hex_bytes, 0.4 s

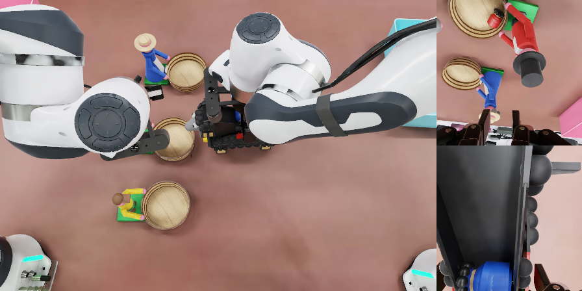R 53 769 361, -1 100 0, -10 0 100, 88. L -200 614 359, -19 80 57, -97 -6 -25, 24. Camera 896, -2 93 36, 100 2 0

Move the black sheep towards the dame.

8027FD7FB800800800000800800800800800800BA7
